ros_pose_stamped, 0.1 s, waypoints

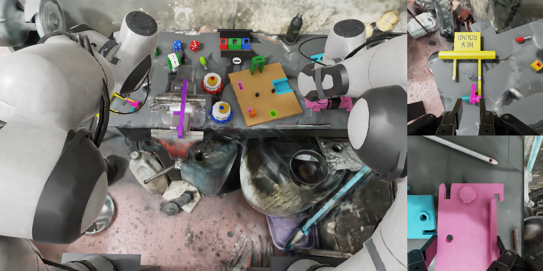R 592 -433 55, 1 -25 -97, -100 -4 0, 77. L 570 241 128, 13 31 -94, 93 -38 0, 27. Camera 72 -2 922, 39 0 -92, 2 -100 1
right_pose: {position: {x: 0.5925, y: -0.4334, z: 0.0553}, orientation: {x: 0.715, y: -0.688, z: 0.093, w: 0.086}}
right_gripper: {position: 0.0767}
left_pose: {position: {x: 0.5702, y: 0.2413, z: 0.1276}, orientation: {x: -0.818, y: -0.550, z: -0.141, w: 0.096}}
left_gripper: {position: 0.0267}

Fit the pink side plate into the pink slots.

right_pose: {position: {x: 0.5943, y: -0.4337, z: 0.0580}, orientation: {x: 0.716, y: -0.686, z: 0.095, w: 0.089}}
right_gripper: {position: 0.0363}
left_pose: {position: {x: 0.5699, y: 0.2414, z: 0.1274}, orientation: {x: -0.818, y: -0.549, z: -0.141, w: 0.098}}
left_gripper: {position: 0.0258}
